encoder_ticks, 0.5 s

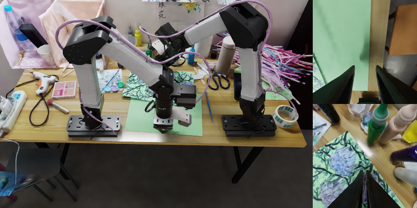R joints 48 111 66 -14 2 3, 307 39 52, 37 36 -86, 70 -71 1, 6. L joints -93 95 51 -45 -1 2, -14 29 41, 1 -2 -100, -100 10 -2, 45. Camera -501 63 784, 62 -1 -78, -1 -100 0
2599,3306,2793,1891,2073,2083,6,985,3126,2631,1533,2040,2072,45

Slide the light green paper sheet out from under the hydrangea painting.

2596,3309,2790,1892,2069,2079,6,987,3130,2630,1519,2047,2079,44
